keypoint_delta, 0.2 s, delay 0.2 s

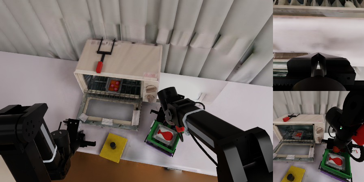R 143 712 305, 11 95 30, -94 0 34, 38. L -240 771 272, 11 67 74, -99 1 14, 0. Camera 793, 0 84 53, 100 0 0

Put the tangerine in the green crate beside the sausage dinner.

R502501498499500500508501498 L500500500500500500500500500
